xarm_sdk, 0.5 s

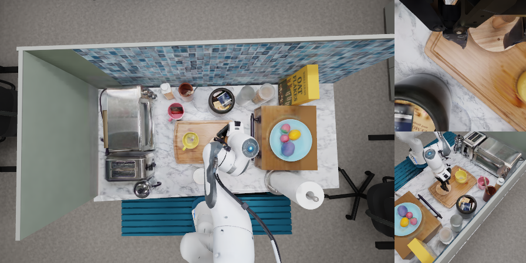R 518 -107 137, 15 13 -98, -64 77 0, 60. Camera 509 24 1061, 4 2 -100, -3 -100 -2
arm.set_servo_cartesian([518.4, -107.2, 137.3, 179.9, 11.6, -140.2])
arm.set_gripper_position(570)

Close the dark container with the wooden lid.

arm.set_servo_cartesian([455.0, -106.9, 135.9, 179.9, 11.6, -140.2])
arm.set_gripper_position(572)
